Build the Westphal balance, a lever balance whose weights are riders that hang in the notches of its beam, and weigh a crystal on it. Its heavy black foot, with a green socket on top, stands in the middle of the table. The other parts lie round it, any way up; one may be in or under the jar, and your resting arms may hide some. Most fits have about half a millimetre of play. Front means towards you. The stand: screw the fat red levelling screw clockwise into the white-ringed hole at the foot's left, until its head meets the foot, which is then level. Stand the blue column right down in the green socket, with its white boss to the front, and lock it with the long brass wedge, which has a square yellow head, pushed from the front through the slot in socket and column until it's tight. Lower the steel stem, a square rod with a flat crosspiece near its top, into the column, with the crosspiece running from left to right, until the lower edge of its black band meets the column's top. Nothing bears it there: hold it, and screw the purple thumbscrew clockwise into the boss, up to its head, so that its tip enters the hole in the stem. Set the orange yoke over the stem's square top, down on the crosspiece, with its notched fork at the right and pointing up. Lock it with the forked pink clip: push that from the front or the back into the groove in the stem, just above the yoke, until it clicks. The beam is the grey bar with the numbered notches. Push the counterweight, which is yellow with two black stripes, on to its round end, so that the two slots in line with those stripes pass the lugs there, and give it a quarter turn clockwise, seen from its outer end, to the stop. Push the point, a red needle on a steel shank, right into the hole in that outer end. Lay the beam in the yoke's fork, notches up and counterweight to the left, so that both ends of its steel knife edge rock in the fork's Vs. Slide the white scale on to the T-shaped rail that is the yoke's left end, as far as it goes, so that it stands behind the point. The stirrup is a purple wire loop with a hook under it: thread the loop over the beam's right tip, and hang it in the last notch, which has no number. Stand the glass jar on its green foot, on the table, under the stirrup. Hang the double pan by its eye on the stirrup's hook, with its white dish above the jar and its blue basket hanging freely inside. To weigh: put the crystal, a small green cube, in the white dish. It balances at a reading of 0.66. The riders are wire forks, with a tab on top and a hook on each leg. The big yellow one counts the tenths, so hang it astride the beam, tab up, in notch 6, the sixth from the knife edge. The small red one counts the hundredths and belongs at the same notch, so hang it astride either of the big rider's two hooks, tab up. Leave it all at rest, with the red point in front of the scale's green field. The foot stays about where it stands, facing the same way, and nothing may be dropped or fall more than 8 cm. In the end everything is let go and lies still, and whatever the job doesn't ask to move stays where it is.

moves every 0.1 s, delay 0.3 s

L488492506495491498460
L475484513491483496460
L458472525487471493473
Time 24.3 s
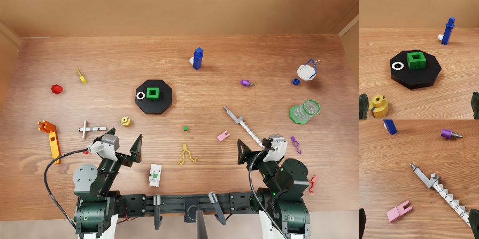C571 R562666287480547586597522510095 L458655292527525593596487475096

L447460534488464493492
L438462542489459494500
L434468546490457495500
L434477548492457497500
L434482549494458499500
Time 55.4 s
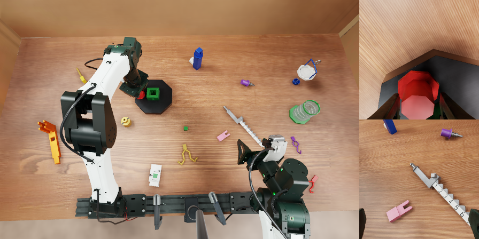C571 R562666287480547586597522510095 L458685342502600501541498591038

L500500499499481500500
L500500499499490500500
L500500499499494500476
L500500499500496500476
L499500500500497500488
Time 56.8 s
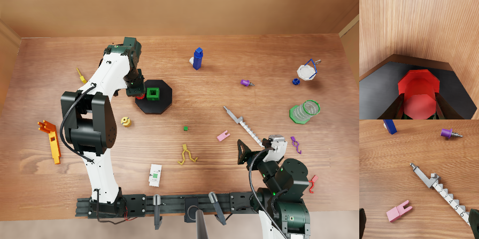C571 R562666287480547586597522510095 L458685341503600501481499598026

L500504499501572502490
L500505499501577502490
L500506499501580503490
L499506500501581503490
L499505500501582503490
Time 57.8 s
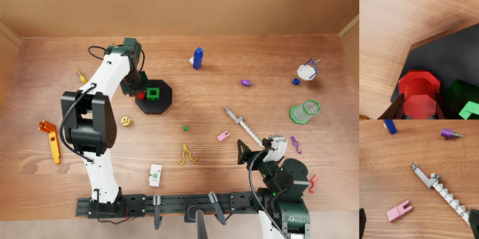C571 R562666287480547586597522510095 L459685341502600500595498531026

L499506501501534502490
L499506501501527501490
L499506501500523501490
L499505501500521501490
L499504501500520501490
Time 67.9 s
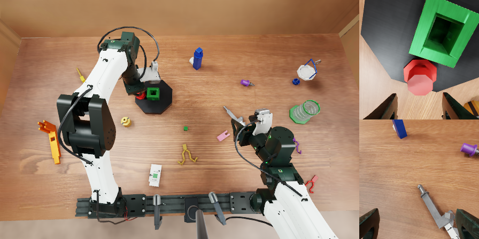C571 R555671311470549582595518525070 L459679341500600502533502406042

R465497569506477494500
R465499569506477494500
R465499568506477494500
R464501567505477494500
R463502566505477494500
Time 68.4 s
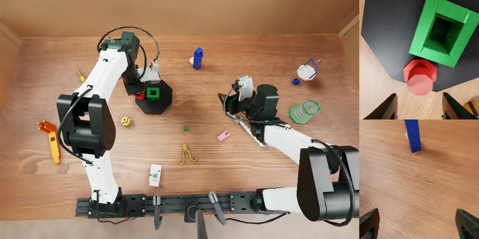C571 R545673340455552573588510547070 L459679341500600502533502406042

R463505554505481496500
R464509541505486498500
R473509520503491499500
R483506507501494500500
R490502501501496500500
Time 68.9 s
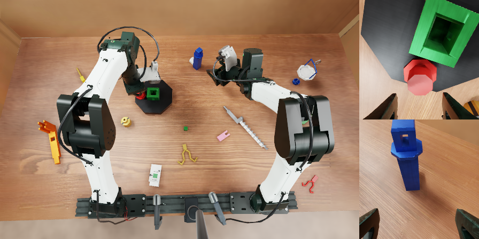C571 R534676368443553563575503566070 L459679341500600502533502406042

R492499502501497501500
R493500502501497501500
R493500502500497501500
R493500501500497501500
R493500502
R493501501
R493501501
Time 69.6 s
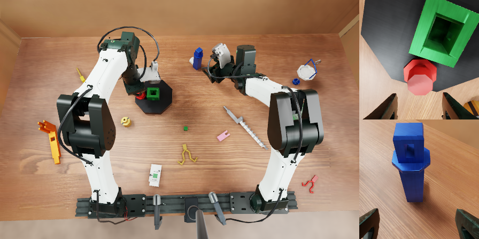C571 R530678371441553561572501569070 L459678341500600502533502406042

R493501501
R493501501
R493501501
R493501501
R493501501
R494502500
R495502499
R497502499
hold
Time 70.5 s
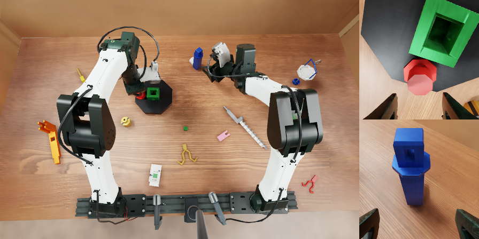C571 R529677372440552560572502570070 L459678341500600502533502406042

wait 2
R492503506501501499500
R485506513502502499500
R487505511502502499500
R491506513502504499500
R495505515501505500500
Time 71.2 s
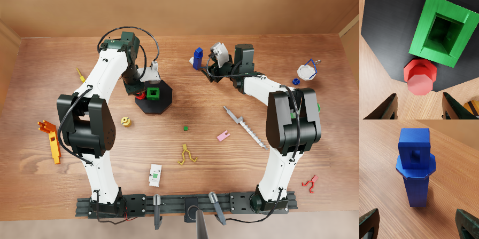C571 R527678372439552559570502571070 L459678341500600502533502406042

R498503514501505500500
R497504512501504500500
R498503511501504500500
R498503511501504500500
R499502508501504500500
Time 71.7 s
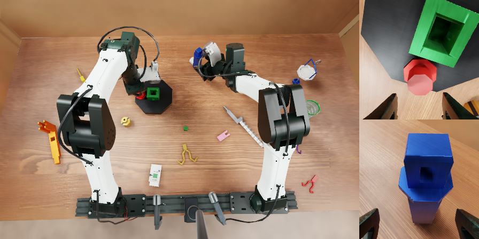C571 R522681376439552560570500571070 L459678341500600502533502406042

R499501509501504500500
R499501509501503500500
R498502510501503500500
R499503509500503500500
R500503507500503500500
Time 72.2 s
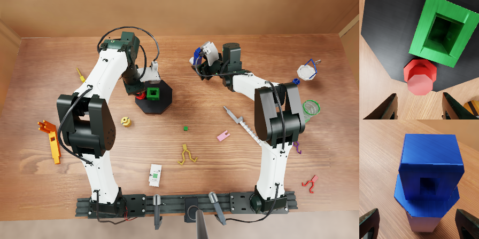C571 R520683378439552560570500571070 L459678341500600502533502406042

R502501505500503500500
R503500504500504500500
R503500504500504500500
R503500504500503500500
R503500503500503500500
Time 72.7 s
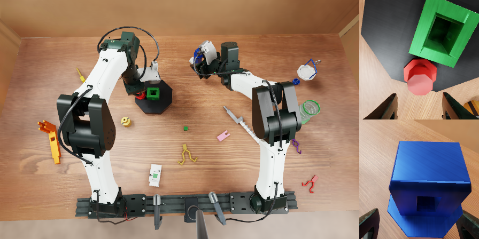C571 R518684380439551560570499571070 L459678341500600502533502406042

R502500504500503500500
R502500503500503500500
R503500503500503500500
R503500503500503500500
R503500503500503500500
R503500503500503500500
R503500503500503500500
R503500503
R502500502
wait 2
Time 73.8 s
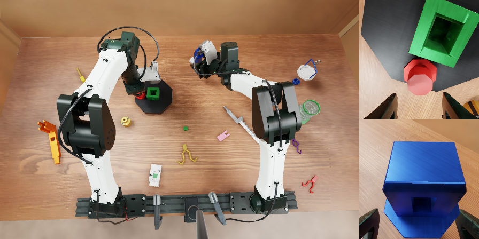C571 R519684380440551561571500570070 L459678341500600502533502406042

hold
R500500501500501500460
R500501500500500500460
R500500500500500500464
R500500500500500500483
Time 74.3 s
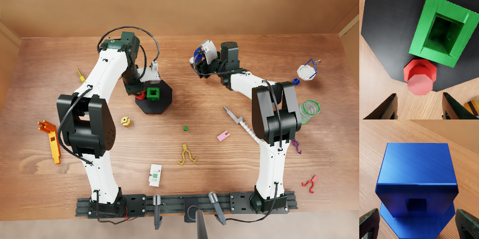C571 R519684381441551562572500569060 L459678341500600502533502406042

R500500500500500500489
R500500500500500500488
R500500500500500500488
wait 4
R500486499 L506493500506497491506
R499472498498500500490 L511486500512495483506
R494465486484504505490 L519474492519494471500
R489458473472508511490 L522467485523493462500
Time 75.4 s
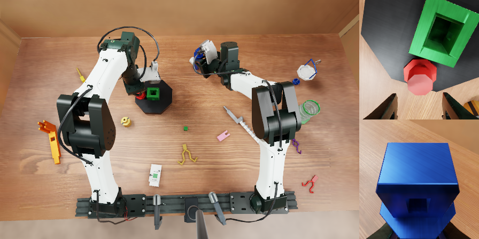C571 R519684381441551562572500569026 L459678341500600503533503406043

R483455465464512516490 L526462471523498457500
R478452465462514519490 L530461461523502455500
R477448465461515521490 L532463447523509456500
R475443466461516523490 L532465436522514457500
R474440468461516524490 L533473429521520462500
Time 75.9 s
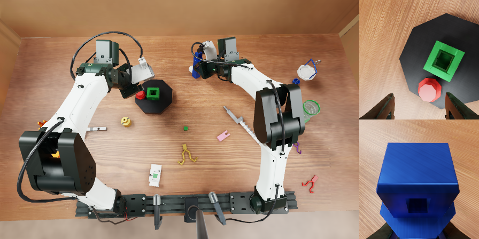C571 R518683370444571542578529556026 L464663340534584543543526414047

R473442466460516525490 L534480428521524466500
R472448464458516525490 L540495454516526472500
R472457460455516525490 L544507481511526476500
R471461459453515525490 L532519492498519484500
R472464457451515525490 L519530488485512490500
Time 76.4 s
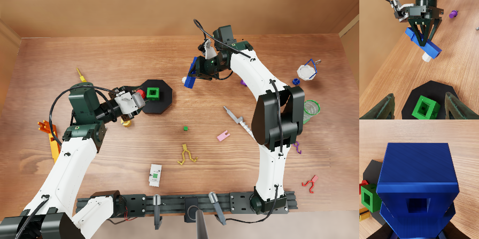C571 R511673354436576510577564506026 L474644320572532562543549424047

R472464457450515525490 L508522488487506495500
R473465454448515525490 L505516492492504497500
R477468453450513523490 L504517494493503498500
R480461458456511521490 L504517495493502498500
R486454472472507517490 L504517495493502499500
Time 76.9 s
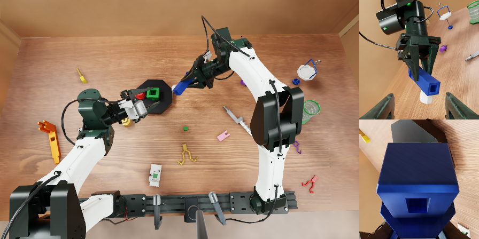C571 R503665339420558486556565449026 L482643319585514550537551422047

R492452483485504514490 L503518495493501499500
R496459490494502511490 L503518495493502499500
R498466490498500509490 L503518495493501499500
R499470491499500508490 L503518495493501499500
R499471491501499508490 L503518496493501499500
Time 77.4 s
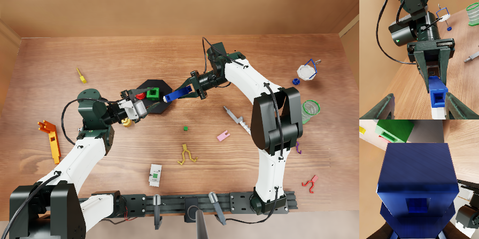C571 R498664329411539477540542418026 L482643318586514550537550422047

R499471491501499508490 L503518495493501499500
R499470491502499508490 L503518495493501499500
R499471491502499508490 L503518495493501499500
R499471491502499508490 L503518495493501499500
R499470492502498508490 L503518495494501499500
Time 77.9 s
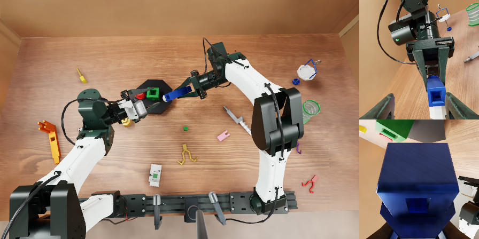C571 R497663329410538477538540417026 L482643318586514550537550422047

R499470491502498508490 L503515497495501499500
R499469492503498508490 L502510498496501500500
R499469493504498508490 L501506499
R499469493504498508490 L501506499
R499469493504498508490 L501504500
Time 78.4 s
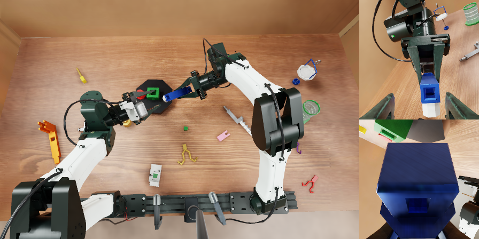C571 R498663329410538477538539416026 L483646318586515549537547420047

R499469494504498508490 L501504500
R499469494504498508490 L501504500
R499472495504499508490 L501504500
R499475496503499507490 L501504500
R499477495502499506490 L501503500
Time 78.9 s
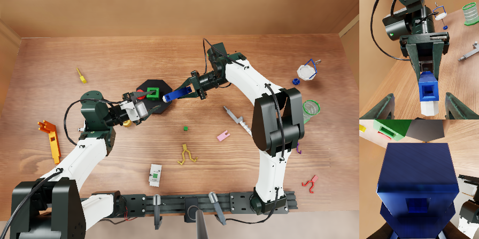C571 R498662328410537476538540416026 L483646317586516548537546419047

R499479495502499506490 L501502500
R499479495502499506490
R500479495502499506490
R500479495502499506490
R500479495502499505490
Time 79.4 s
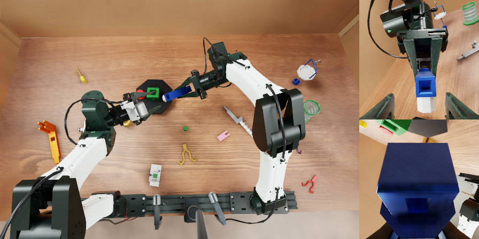C571 R497661328410536476538541417026 L483647317586516548537545418047

R500480495502499505490
R499480496503499505490
R499479496503499506490
R500480495502499505490
R500483496502499504490
R500486497502500504490
R500488498502500503490
R500492498
R500494498500500501490
R500495498
R500495498
R500494498
R500494498
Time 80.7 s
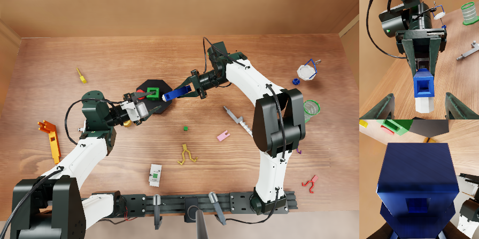C571 R497661329410536477538541417026 L483647317586516548537545418047

R500493498
R500493498
R500493498
R500493498
R500493498
R500493498
R500494498
R500494498
R500494498
R500494498
R500494498
R500495498
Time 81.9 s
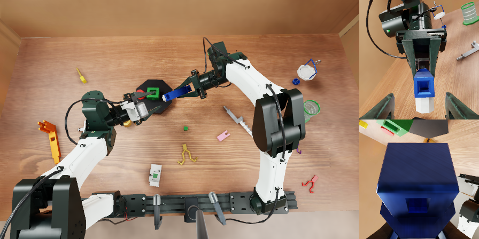C571 R497661329410536477538541417026 L483647317586516548537545418047

R500496498
R501497498
R501498499
R500498499
R500498499
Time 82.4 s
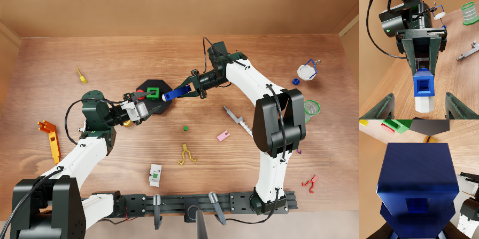C571 R497660328409535477537542417026 L483647317586516548537545418047

R500498499
R501498499
R501498499
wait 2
R500496499
R500493498501500502490
R500492498
R500491498501499502490
R500491499501499503490
R499491500502499503490
R499492501503500503490
R500493502503500502490
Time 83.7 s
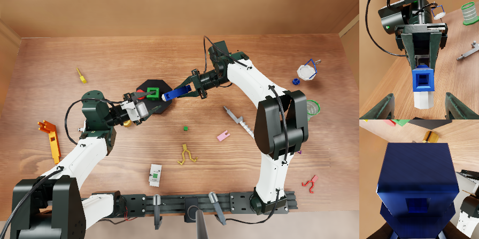C571 R497658327409533476537542417026 L483647317586516548537545418047

R500496501
hold
hold
hold
hold
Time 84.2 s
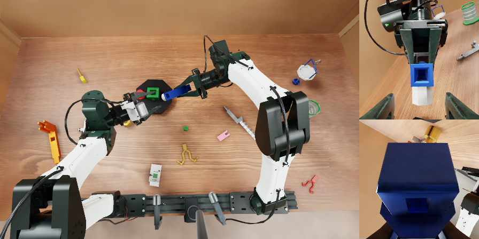C571 R497655327408532476536544418026 L483647317586516548537545418047

L503501501
L506502502500501499500
L507503504
L507503505499500498500
L507502505
L506502506498498498500
L503501505498498499500
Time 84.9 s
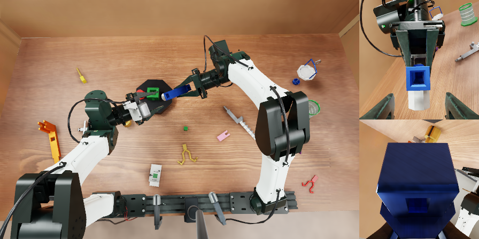C571 R497655327408532476536544418026 L485648318588515546535546418047

L500501505498497499500
L499500504
L499500504
L499500503
L499500503
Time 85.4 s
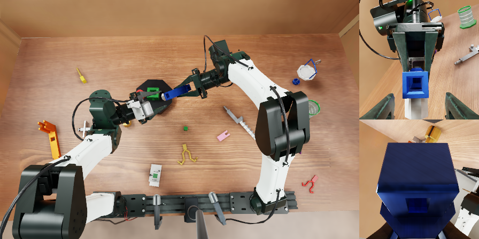C571 R497655327408532476536544418026 L487649318588515545535544417047

L499500503
L499500503
L498500503
L498500503
L499500502
L499500502
L499500502
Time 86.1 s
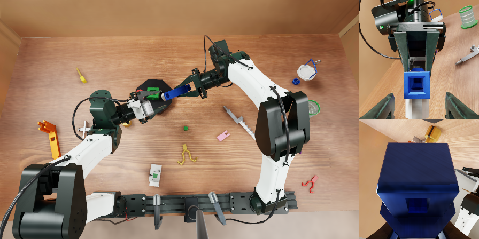C571 R497655327408532476536544418026 L487649319588515545535544417047

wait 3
L503501503
L508502505
L511503506
L509501506
L507500506
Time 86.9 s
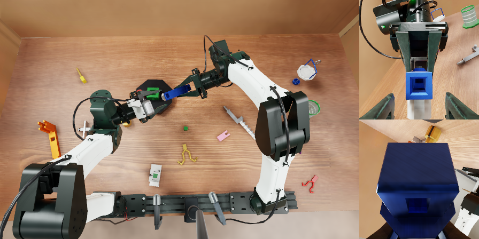C571 R497655327408532476536544418026 L488649319588514546536544418047

L506500506
L507500506
L507501506
L505500505
L502500504
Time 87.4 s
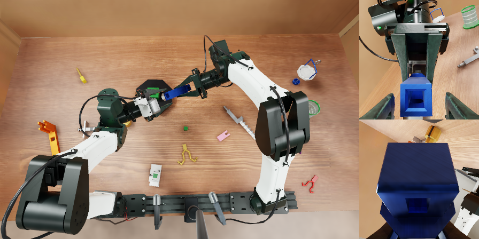C571 R497655327408532476536544418026 L492650321588515546536543417047

L500499503
L499499502
hold
hold
L500499501501500500467
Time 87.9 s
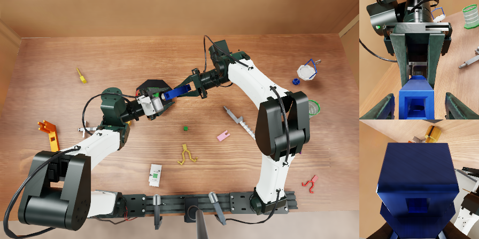C571 R497655327408532476536544418026 L494650322587515546536543417047

L500499501501500500467
L500499501500500500483
L500500499500501500489
L500500499500501500489
L500500499500501500489
hold
